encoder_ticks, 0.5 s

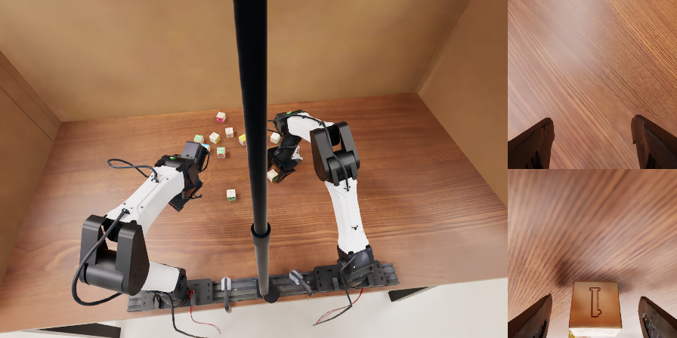R joints 15 135 102 -64 -23 72, 385 -79 20, -22 36 -91, -86 -52 0, 64. L joints -19 80 55 -56 -24 -67, 269 232 131, 28 32 -91, 76 -65 0, 59. Camera -166 21 901, 55 -3 -83, -10 -100 -3
2215,3584,3205,1315,1782,2862,64,1837,2960,2678,1416,1777,1288,59

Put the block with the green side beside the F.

2215,3584,3202,1315,1780,2862,23,1837,2960,2678,1416,1777,1288,60
